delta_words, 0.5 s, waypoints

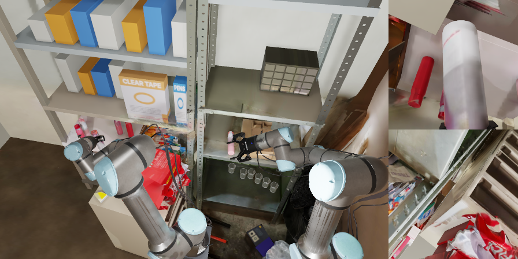R 182 1113 871, -77 61 16, 19 47 -86, 76. L -525 1131 972, -1 62 78, -97 19 -16, 35. Camera 1297, 0 74 68, 100 0 0

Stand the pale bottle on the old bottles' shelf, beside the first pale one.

R right 0 L left 98 down 87 away 176 tipaway 7 ccw 2 tipleft 9 close 17
